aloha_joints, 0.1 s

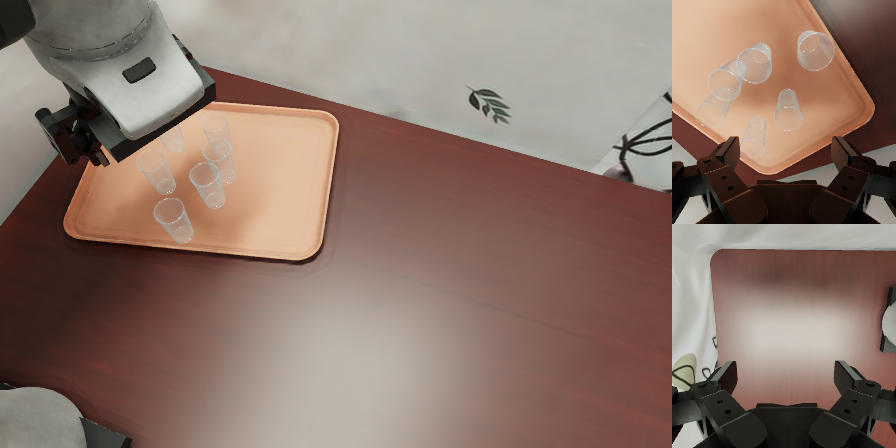R joints 0 -41 0 -154 0 112 44, 328 -309 316, 0 0 -100, -100 -1 0, 85. L joints -4 -15 10 -172 53 158 27, 320 337 101, 13 27 -95, -90 44 0, 81. Camera 89 29 494, 45 18 -88, 35 -94 -1
[-0.075, -0.260, 0.174, -3.002, 0.921, 2.766, 0.473, 0.96, 0.003, -0.721, 0.004, -2.679, 0.005, 1.958, 0.773, 1.00]

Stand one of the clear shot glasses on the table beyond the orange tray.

[-0.022, -0.124, 0.166, -2.963, 1.130, 2.849, 0.293, 0.58, 0.003, -0.721, 0.004, -2.679, 0.005, 1.958, 0.773, 1.00]
